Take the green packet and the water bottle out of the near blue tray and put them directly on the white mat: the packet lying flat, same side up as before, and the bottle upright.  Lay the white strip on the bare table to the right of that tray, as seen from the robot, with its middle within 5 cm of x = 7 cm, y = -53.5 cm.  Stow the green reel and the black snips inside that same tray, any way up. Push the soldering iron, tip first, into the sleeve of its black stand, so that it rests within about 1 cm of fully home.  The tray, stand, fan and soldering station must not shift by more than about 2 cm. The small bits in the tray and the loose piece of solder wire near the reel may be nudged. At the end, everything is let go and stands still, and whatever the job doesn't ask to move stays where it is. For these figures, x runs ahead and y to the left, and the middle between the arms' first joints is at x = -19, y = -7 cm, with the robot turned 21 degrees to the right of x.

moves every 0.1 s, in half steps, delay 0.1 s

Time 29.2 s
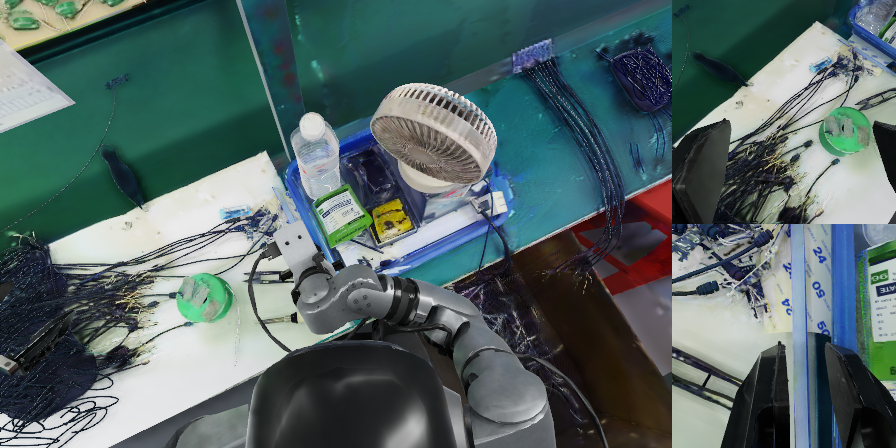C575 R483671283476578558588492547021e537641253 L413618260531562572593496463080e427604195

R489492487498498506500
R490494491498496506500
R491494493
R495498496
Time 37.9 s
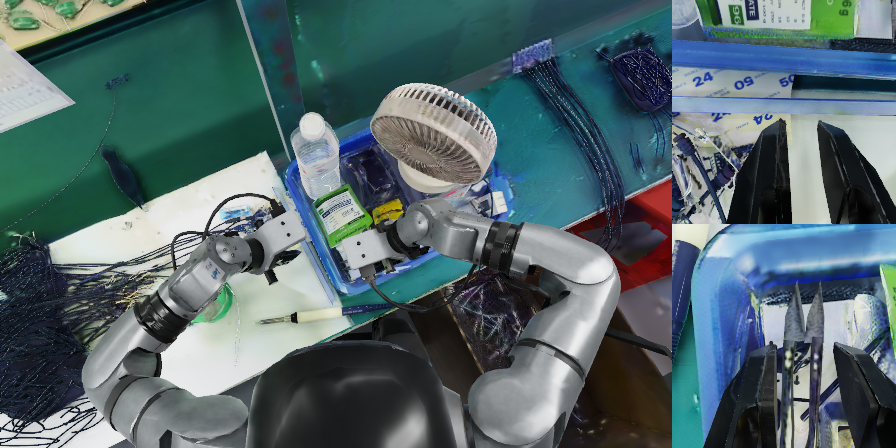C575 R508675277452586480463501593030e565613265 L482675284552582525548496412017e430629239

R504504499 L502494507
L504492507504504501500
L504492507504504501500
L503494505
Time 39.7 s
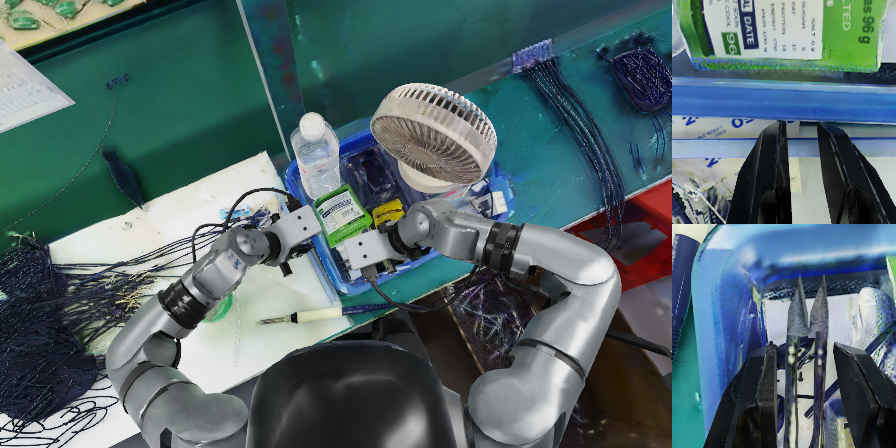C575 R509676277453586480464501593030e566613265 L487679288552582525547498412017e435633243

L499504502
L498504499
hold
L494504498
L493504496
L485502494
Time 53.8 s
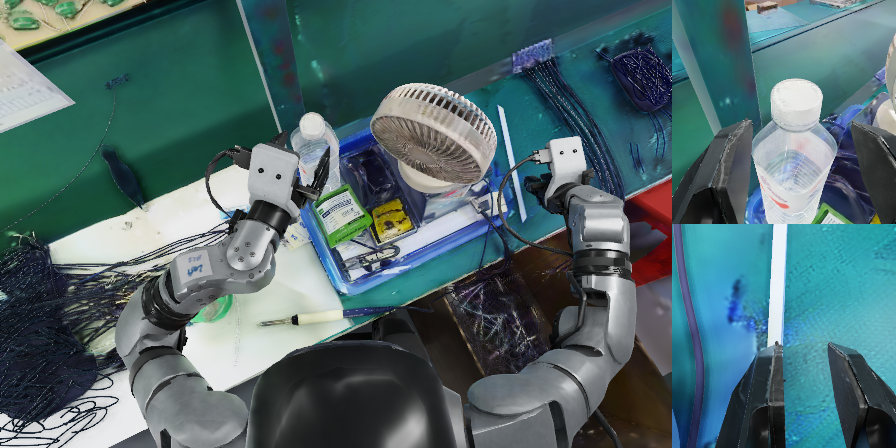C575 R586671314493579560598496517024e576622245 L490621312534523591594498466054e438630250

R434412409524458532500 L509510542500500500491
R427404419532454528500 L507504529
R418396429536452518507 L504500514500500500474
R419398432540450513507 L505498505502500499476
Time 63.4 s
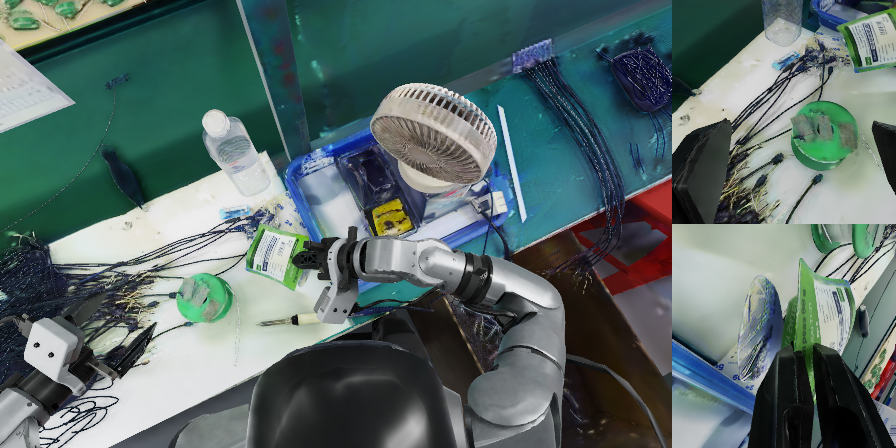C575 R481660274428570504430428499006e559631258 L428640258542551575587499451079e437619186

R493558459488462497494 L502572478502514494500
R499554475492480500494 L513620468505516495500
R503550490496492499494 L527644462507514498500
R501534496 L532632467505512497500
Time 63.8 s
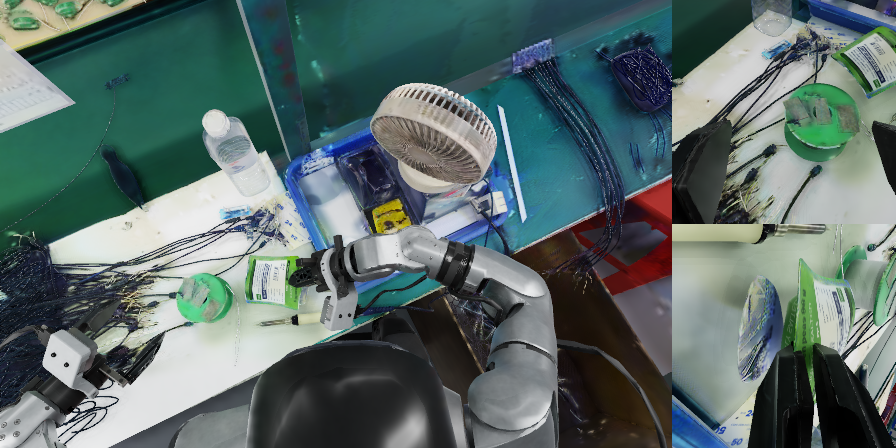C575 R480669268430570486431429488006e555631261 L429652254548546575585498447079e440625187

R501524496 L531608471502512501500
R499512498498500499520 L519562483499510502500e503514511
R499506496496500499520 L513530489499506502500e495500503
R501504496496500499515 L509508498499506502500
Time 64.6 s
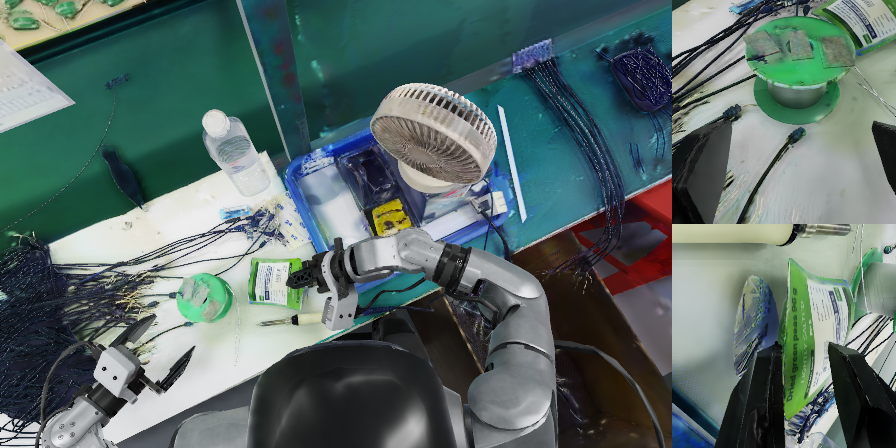C575 R480673268430570486431429488024e554632260 L433669250552544573582499443079e444633190

L503498503
hold
hold
hold
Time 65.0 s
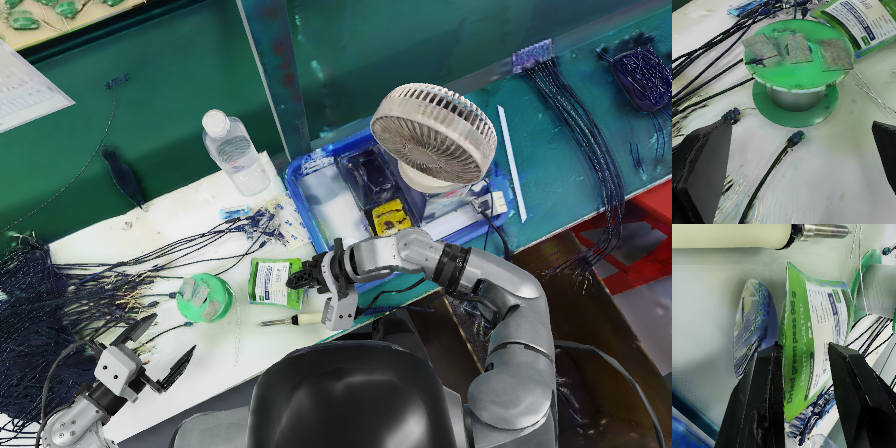C575 R480673267430570485431429489024e554632260 L434669250553544573581499442079e444633190

hold
R506496502 L504504507
R512490503 L511508513
R526472505498502499500 L523516529
R535456508498506501500 L532524540
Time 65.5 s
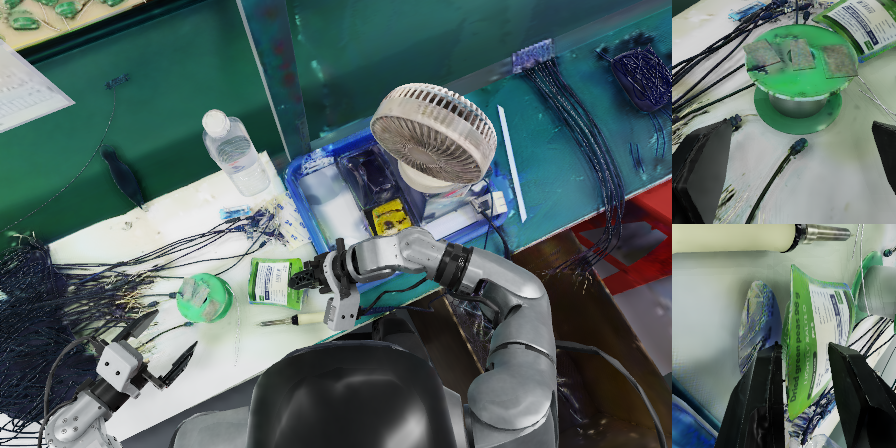C575 R481672267431571484430429489024e556631260 L434669252553543574582499442079e444634191

R541436503489522501500 L537528546
R538426496481536501500 L538530544
R542420499472548503500 L533528536496502499495
R548422505469552506500 L531526531496502499495e498512516
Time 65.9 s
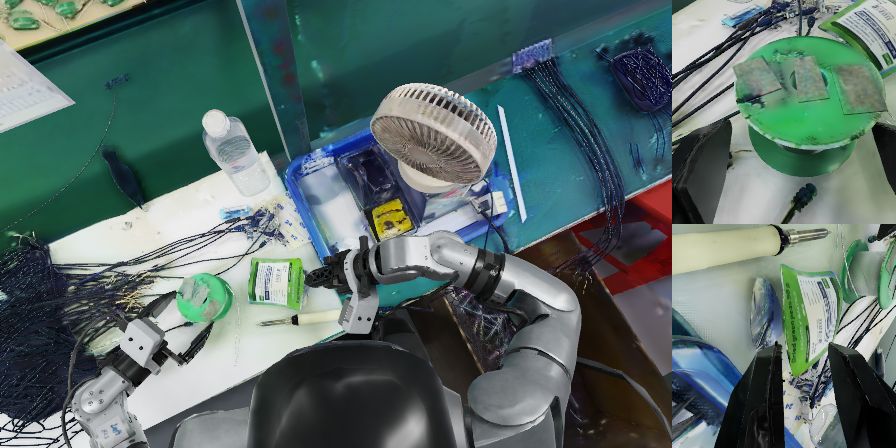C575 R489663267430570488429430505024e565628256 L440673260553543574582499442079e445637193

R569440521469552514500 L523520521496502501494
R582456533471550521500 L517516515
R592468549476548527500 L510508509499502502466
R595470553479546531500 L505506505499502502468
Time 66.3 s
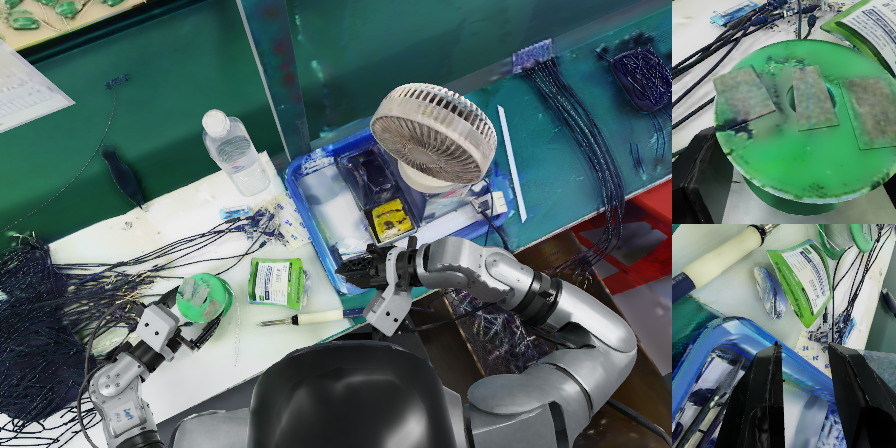C575 R502656269423564498440431541024e576623246 L443676264553544572581497442066e444638195

R602474559478548533500 L501502504501500502480
R606476559478548533500 L503500503502502501488
R610476560479548531500 L504500501502502501488
R614476559479548530500 L504500501502502501488
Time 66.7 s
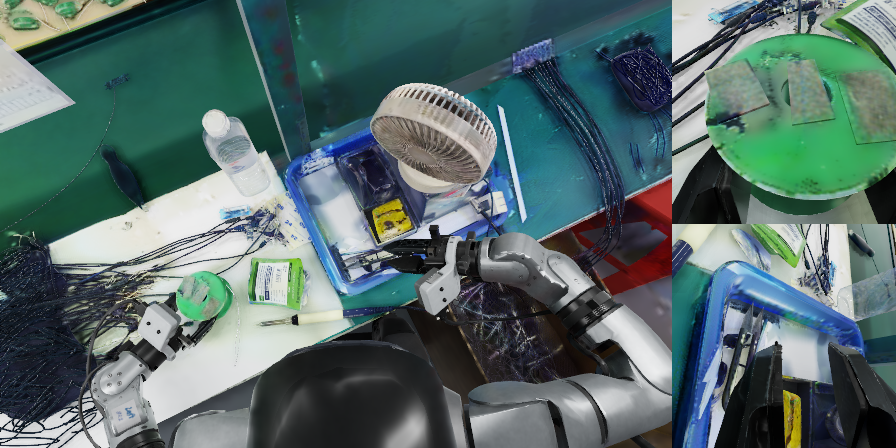C575 R519653277414551511468431565024e582616236 L443676264553544573581498442053e444638195

R621478542487544525508 L502492501
R628480525491540518508 L502482501
R635480498502534509516 L503456503
R640478483510530501512 L504430507
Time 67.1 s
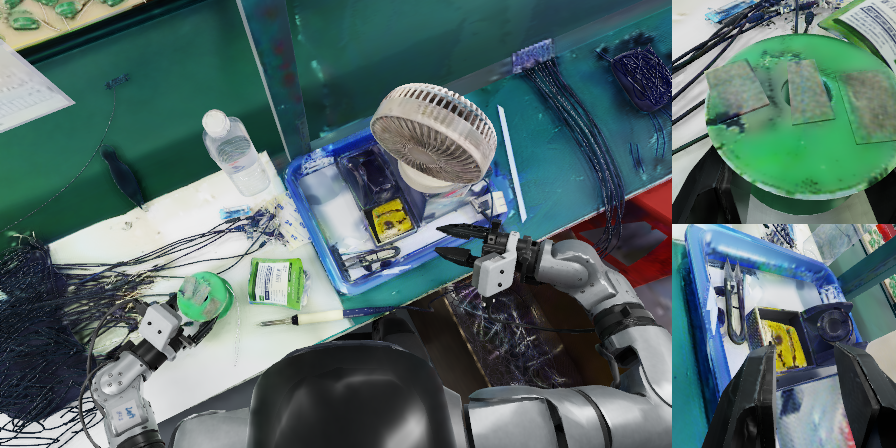C575 R539651282413540528496436577034e584614232 L444676263553545571581497442053e444637194

R619480477514522496513 L504422514506500500490
R594480483514516496508 L506430514506500500490
R555486490509508496505e499508489 L502456509
R529494493503504497500e498508491 L500474506506500500490
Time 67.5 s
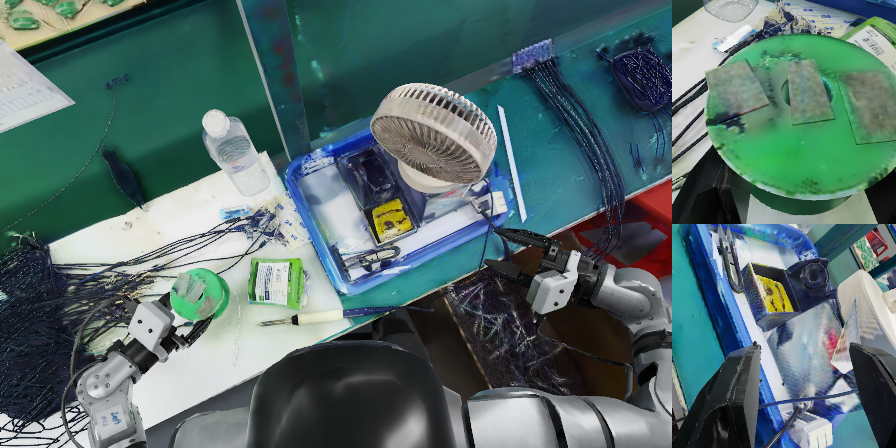C575 R556649278417538541505432573049e584612228 L445666264553546571581497441053e443633191

R513498497 L498484506506500500490
R512496501 L498488506
R510500501 L498488506
R508500502 L498488506
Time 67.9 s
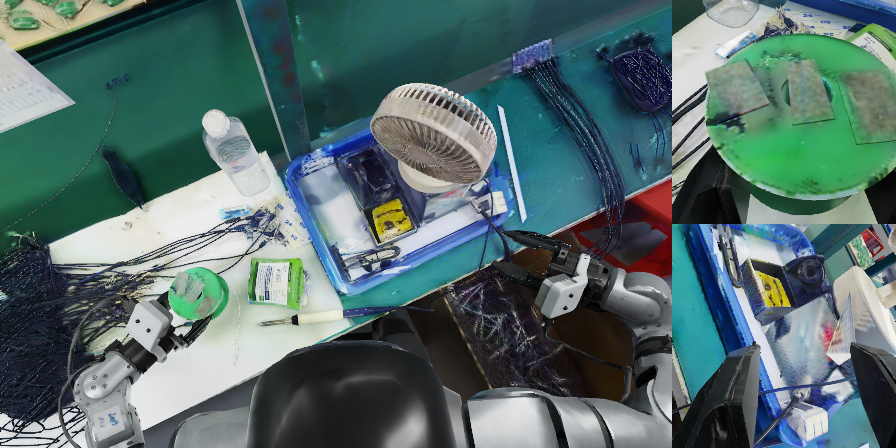C575 R558648278417537541505431572049e584614227 L445665264553546571581497442053e442633191

R508502500 L499490504
R506502500 L501492504
R504500501 L501496502
hold
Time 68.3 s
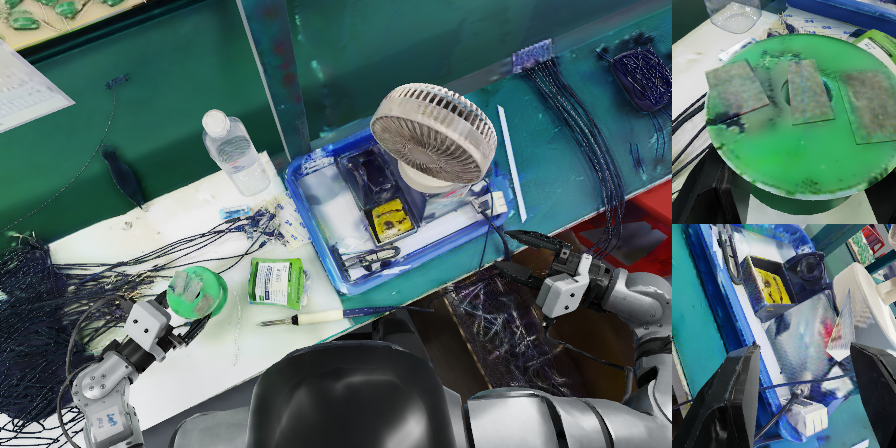C575 R558648278418538542505432573049e584613227 L444664264553544572581498442053e442633191

hold
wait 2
L515500513500504500490
L528498525500508500490
L564500553498516499490
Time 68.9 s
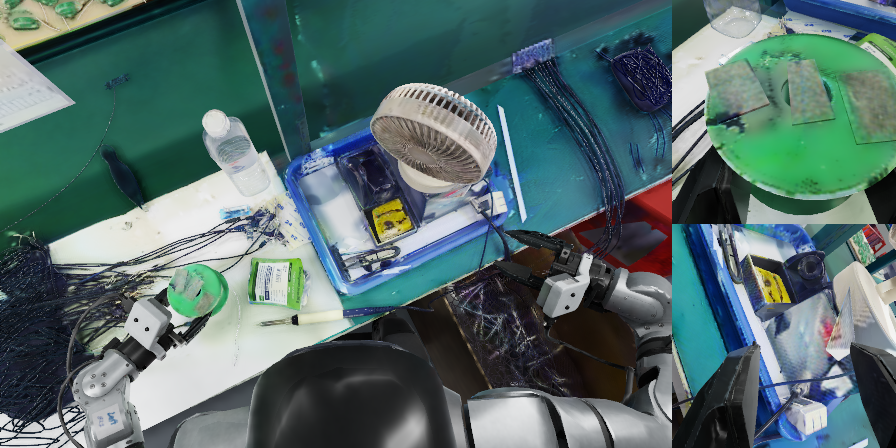C575 R559648278418538542505432573049e584613227 L446663266554543572580499441053e442633192

L588502570498524499490
L607504584496530499490
L612508583496530501490
L612512583494530500490
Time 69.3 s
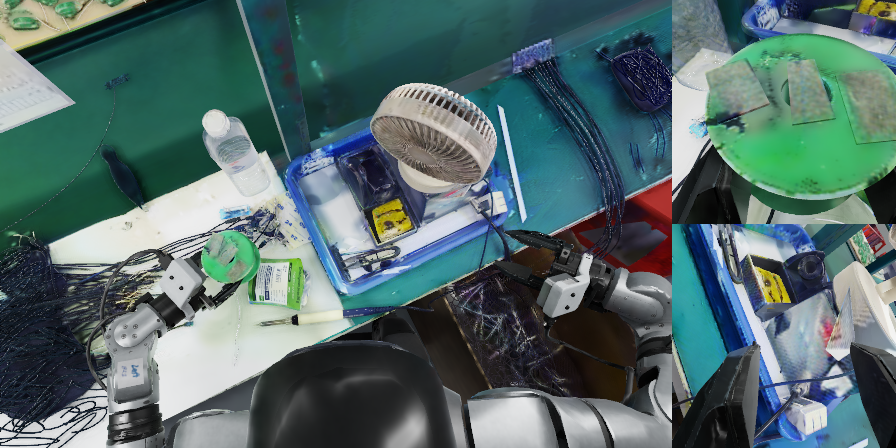C575 R559648278418538542505432573049e584613227 L460661280564541565571499430053e438638204

L614514582493530502490
L612518581493526504490
L610520581490522506490
L606524575490514506490
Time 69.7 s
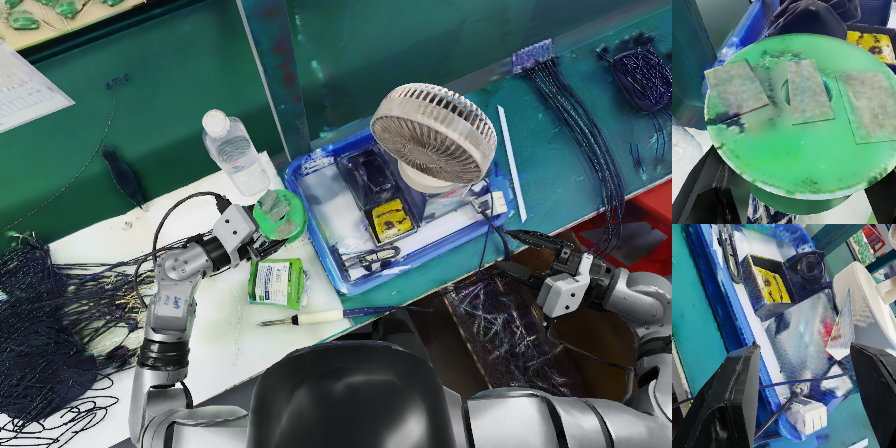C575 R559648278418538542505432573049e584613227 L480660296575540553558499419053e439643224

L599526571492508508490
L570540546493504509490
L545548531497504510490
L520548516502502507490
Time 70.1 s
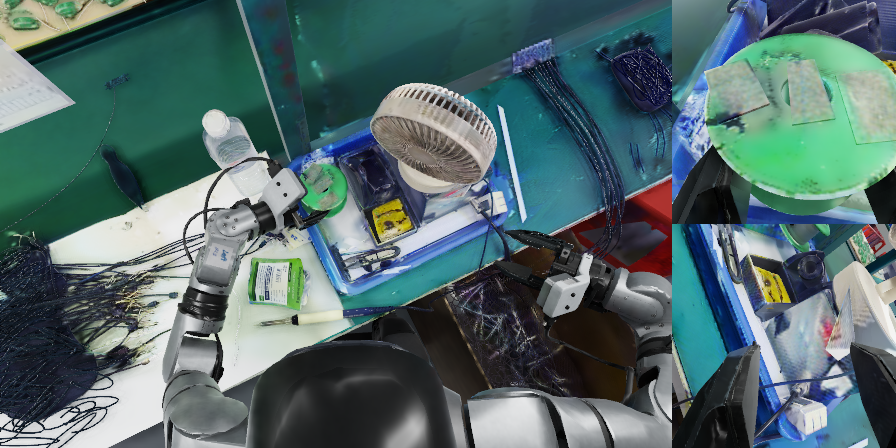C575 R559648278418538542505432573049e584613227 L494665306576544547555495416053e447644239

L517538513505504504490
L512522510507504504490
L509516505505502505490
L505506504503502505528
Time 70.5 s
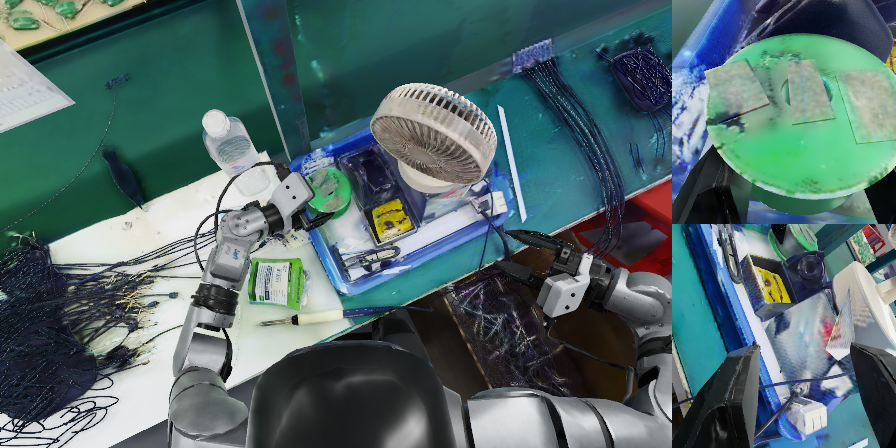C575 R559648278418538542505432573049e584613227 L496672308576544547554496416053e450645240

L505506504501502504528
L506506502499502504520
L505506504
L503506503
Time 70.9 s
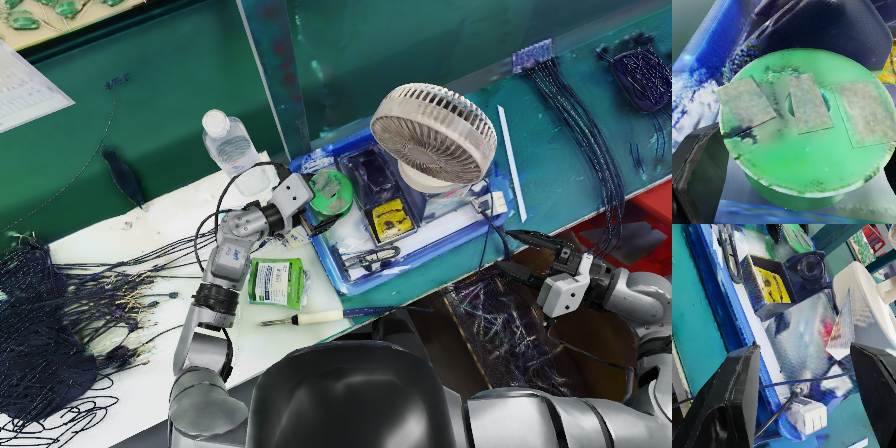C575 R559648278418538542505432573049e584613227 L496672308577544547554497416079e450645240

L503506503
L503504503
L501504502
hold
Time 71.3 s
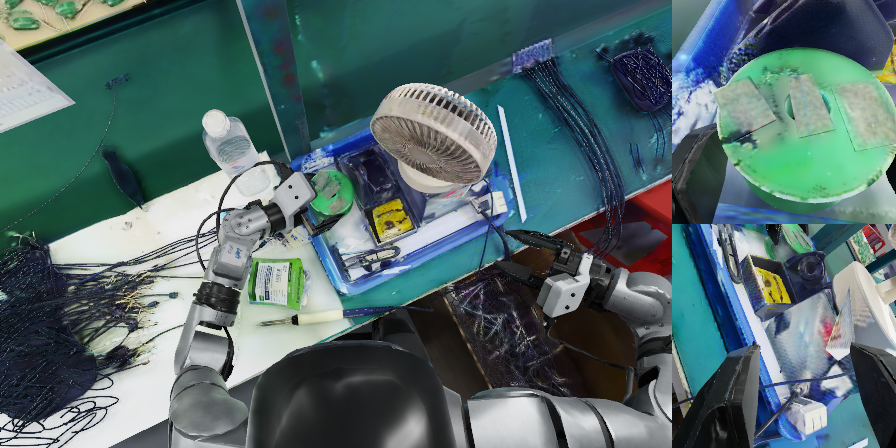C575 R559648278418538542505432573049e584613227 L497672308576545547553497415080e450645241

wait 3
L491496495
L484492491
L469476479
L457464467499498498500
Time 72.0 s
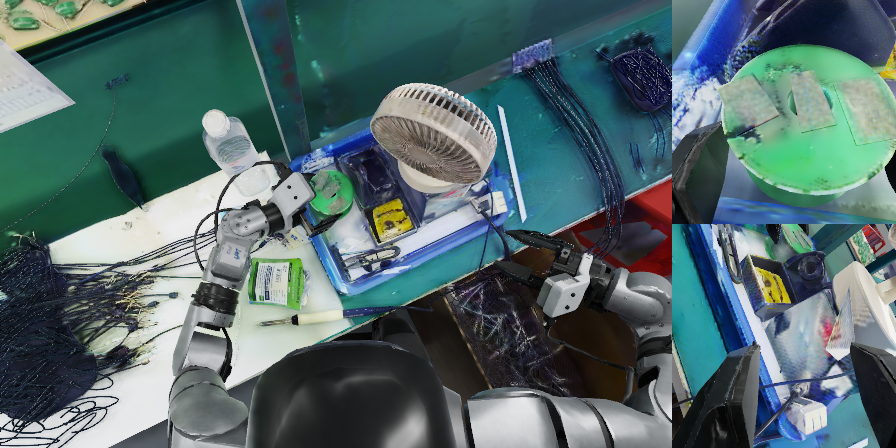C575 R559648278418538542505432573049e584613227 L495672308575546547554499416080e449645240

L460432456497496489491
L472406453497492482491
L487378449497490481485
L493370444495490482490
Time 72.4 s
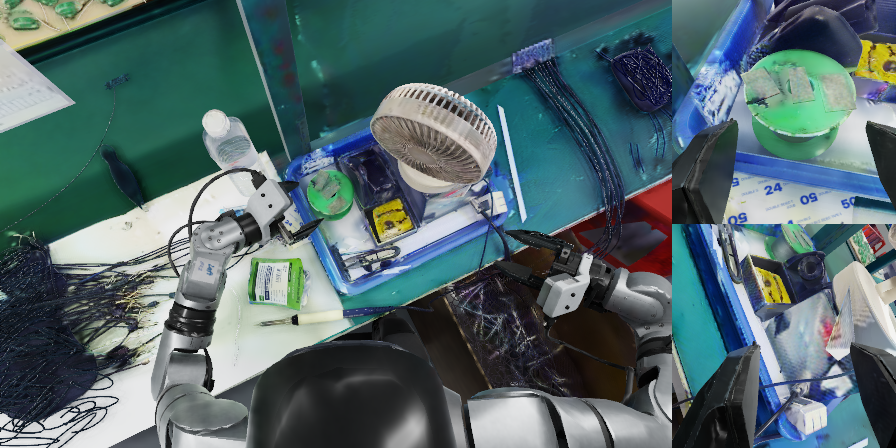C575 R559648278418538542505432573049e584613227 L488661302574544551558495419070e443644234

L497398437490498493487
L500432432484506504492
L506482427477520523491
L511516422471528536495
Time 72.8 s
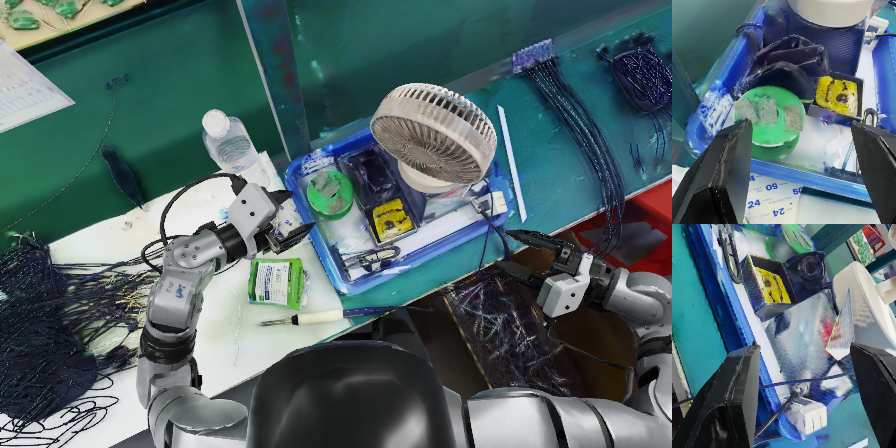C575 R559648278418538542505432573049e584613227 L487644293574545550560491420054e439641234

L512546418466536547493
L517560416461540549495
L515566415461540551493
L514568413459540551495
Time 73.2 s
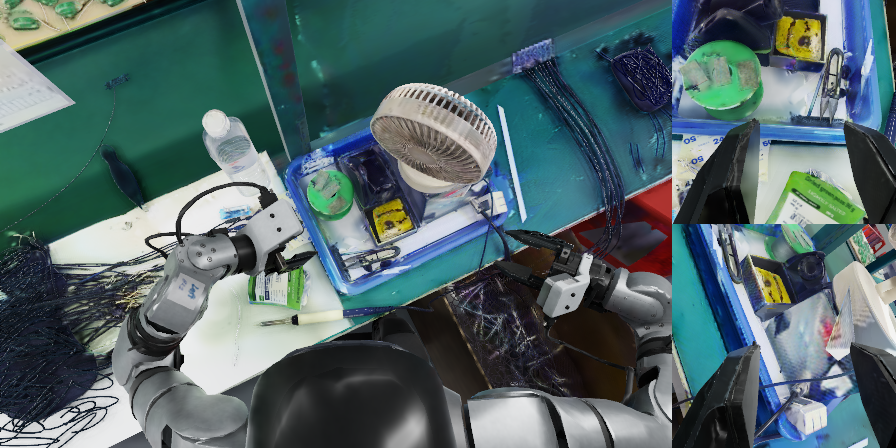C575 R559648278418538542505432573049e584613227 L489649281565570528545494411046e435632243

L511568410456540552493
L510568405454538552495
L509568401452538553493
L505568400452536553500
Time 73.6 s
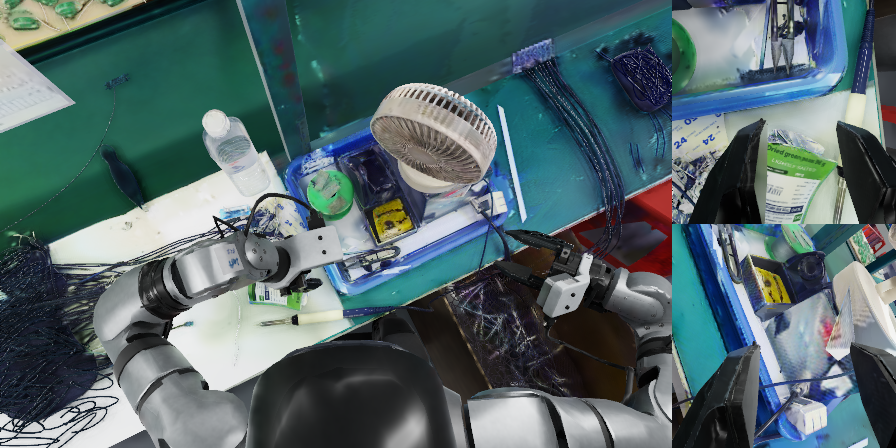C575 R559648278418538542505432573049e584613227 L491659270542591502525490404037e437620255

L502554418459528545500
L497542435467520536500
L496522462480508521500
L498510479487502509500
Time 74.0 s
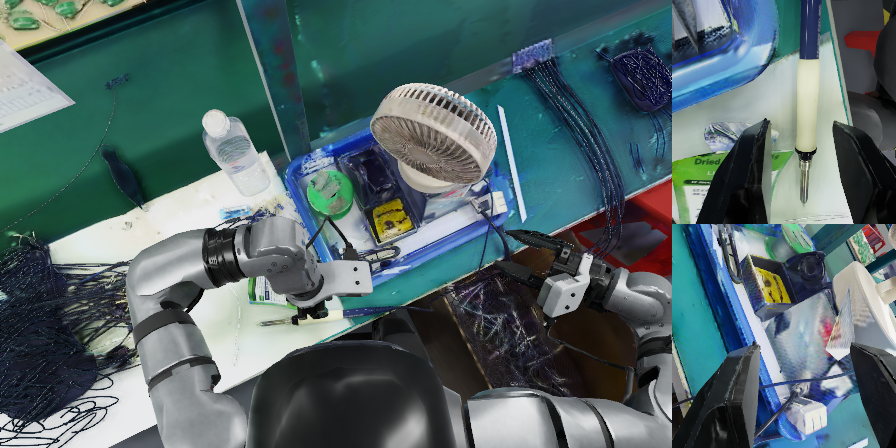C575 R559648278418538542505432573049e584613227 L492667258516597480511478403034e448615265

L499500489492496500500
L504498493492498498500e496492501
L504498495494498498500
L505498497
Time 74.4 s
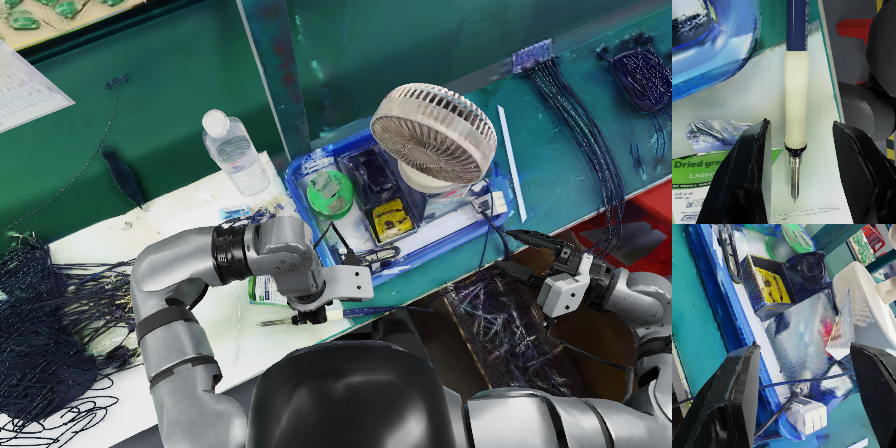C575 R559648278418538542505432573049e584613227 L491668256513596477512475404034e449615266

L503498497
hold
hold
hold
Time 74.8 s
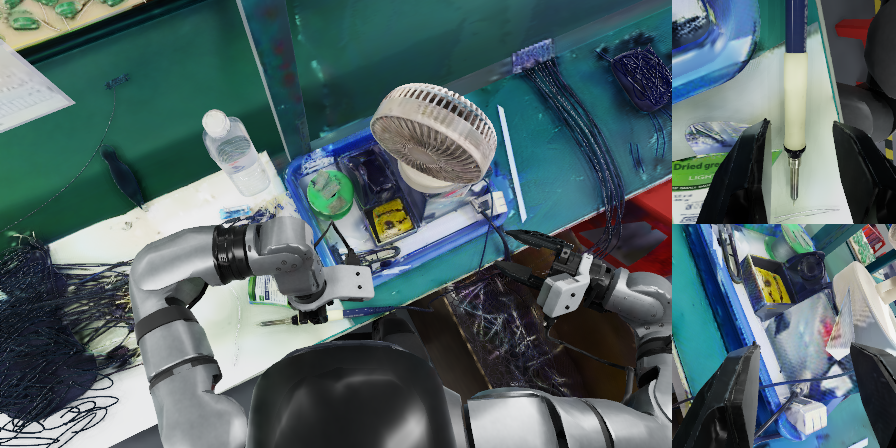C575 R559648278418538542505432573049e584613227 L492668256513596476512474404034e449614266

hold
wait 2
L501508498
L503518497
L508538494
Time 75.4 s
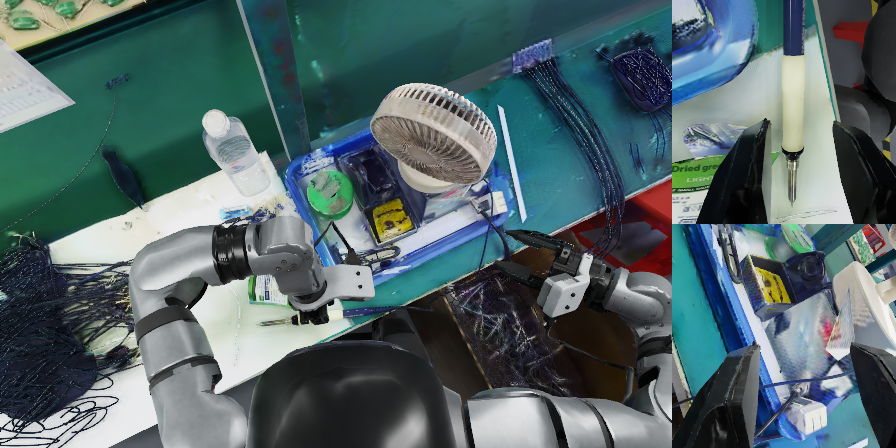C575 R559648278418538542505432573049e584613227 L492668255514596475512473404034e449614266

L512552495e509516498
L510552494502502501495e508510500
L505548495504502501495
L505534495502502499495
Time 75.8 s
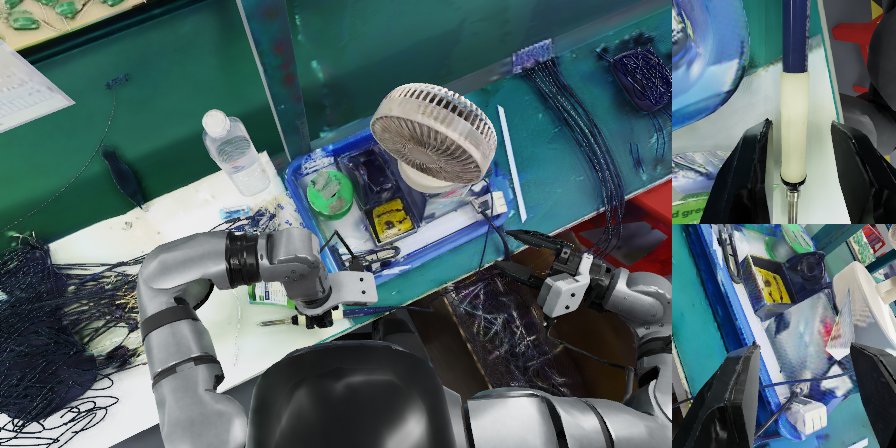C575 R559648278418538542505432573049e584613227 L494675254514596474512473405031e451617266

L503524497
L500512500502500501478e503490505
L500508500502502501479e505488505
L501504498500502500490
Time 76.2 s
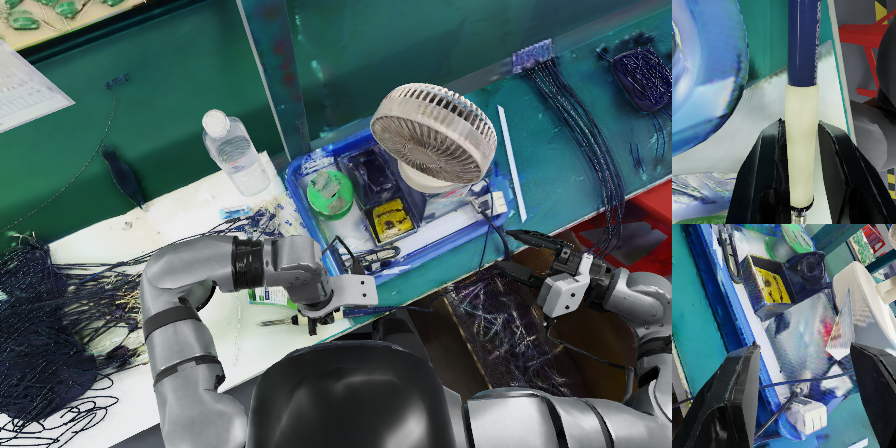C575 R559648278418538542505432573049e584613227 L494679254514596476512474404017e451618266

L499504496498500501491
L499504496499500502491
L500494494
L500486492
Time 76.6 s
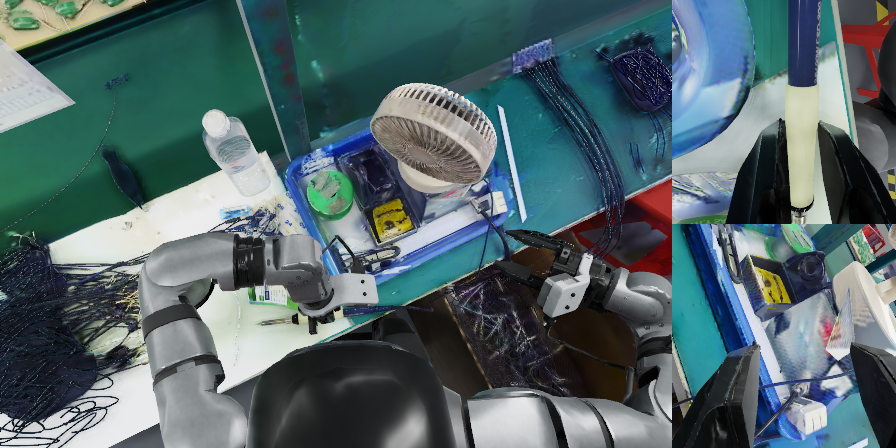C575 R559648278418538542505432573049e584613227 L494679254514596476513474404017e451616266

L501460490
L504436493
L504434495e499436512
L502444494e498438508
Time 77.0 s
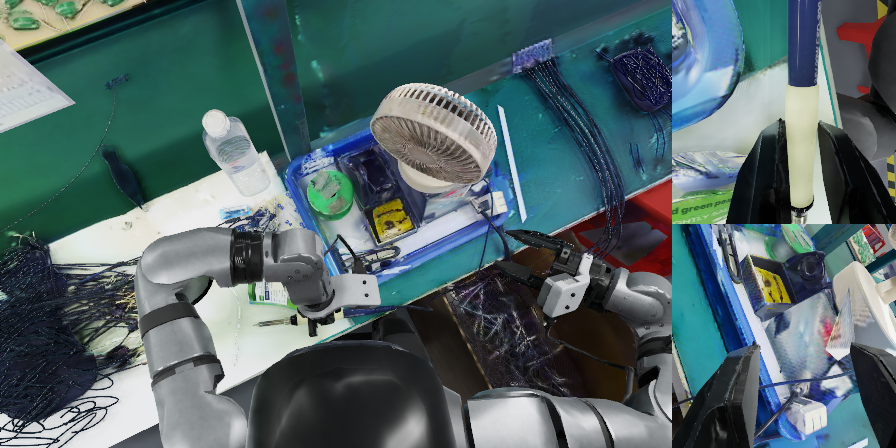C575 R559648278418538542505432573049e584613227 L494672254513596477512475404017e451613267

L500470492
L501488488
L502496494
hold
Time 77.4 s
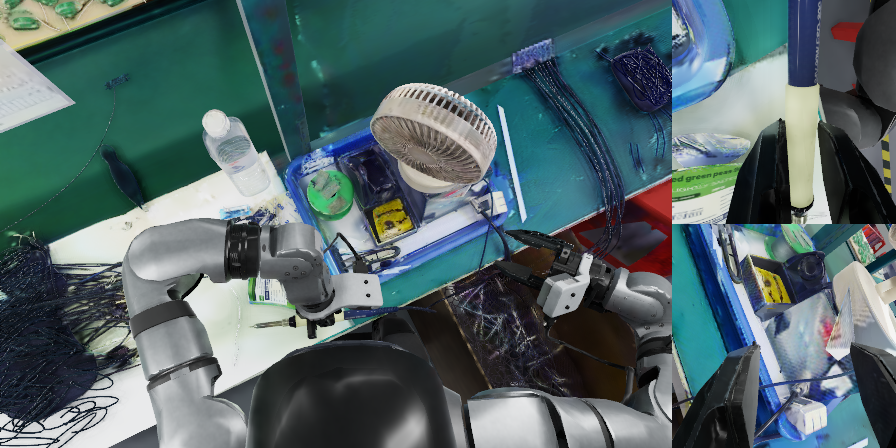C575 R559648278418538542505432573049e584613227 L494667253513596475512474404017e452606268

hold
hold
L512484524504510493490
L524472546506518487490
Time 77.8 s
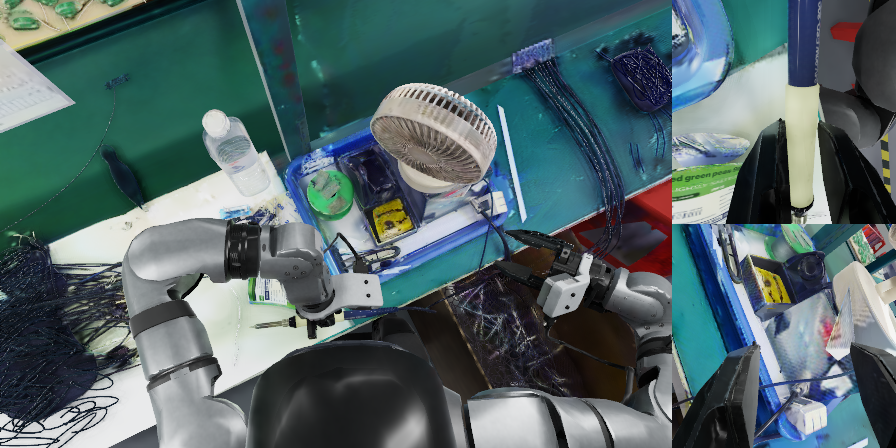C575 R559648278418538542505432573049e584613227 L495667253513596474511473404017e452606268

L541466555524526473490
L553464548537526463490e487482494
L560462531544528452490e474488491
L566462525547530449490
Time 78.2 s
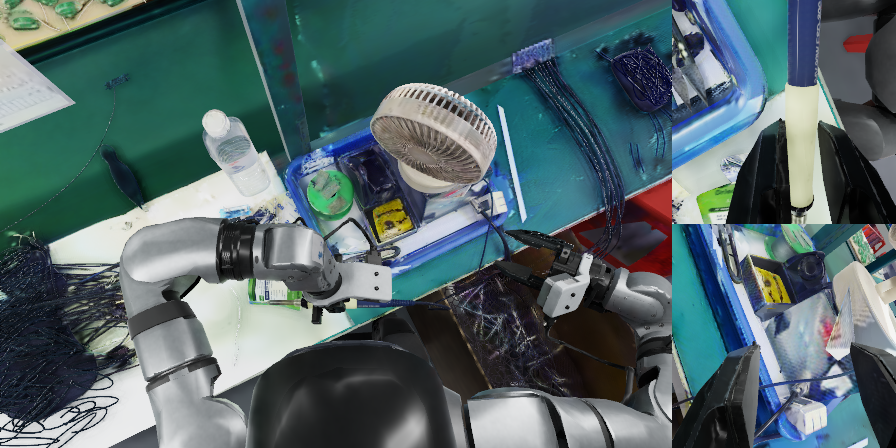C575 R559648278418538542505432573049e584613227 L501661259525595483495484401017e451605268

L567462521548532447490
L569460521548532447490
L568458525548530447490
L568456523548530447490
